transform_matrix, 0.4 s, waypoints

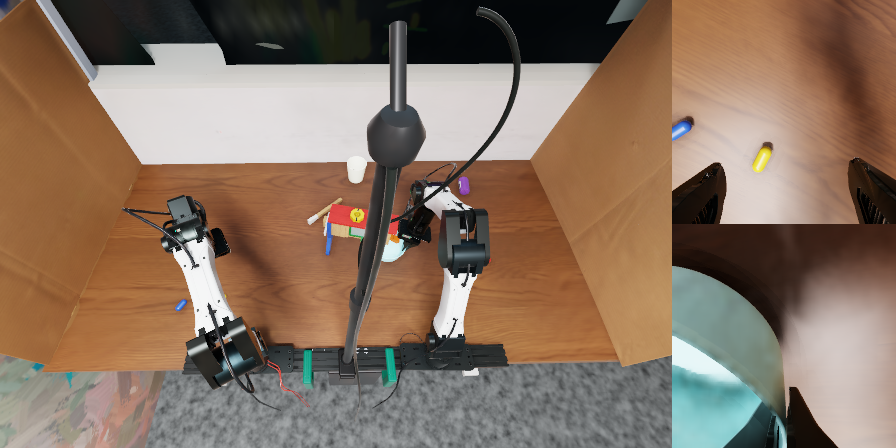R 337 -204 47, -19 23 -95, -23 -95 -19, 4. L 243 367 216, 36 18 -92, 45 -89 0, 56. Camera -184 42 995, 55 -2 -84, -2 -100 1
right matrix: 0.954 -0.233 -0.191 0.337 -0.186 -0.954 0.234 -0.204 -0.236 -0.187 -0.953 0.047; gripper: 0.004
left matrix: 0.817 0.450 0.359 0.243 0.412 -0.893 0.182 0.367 0.403 -0.001 -0.915 0.216; gripper: 0.056

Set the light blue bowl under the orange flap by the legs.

right matrix: 0.947 -0.235 -0.219 0.337 -0.183 -0.955 0.232 -0.206 -0.264 -0.180 -0.948 0.042; gripper: 0.000
left matrix: 0.816 0.452 0.360 0.243 0.414 -0.892 0.182 0.367 0.403 0.000 -0.915 0.217; gripper: 0.057
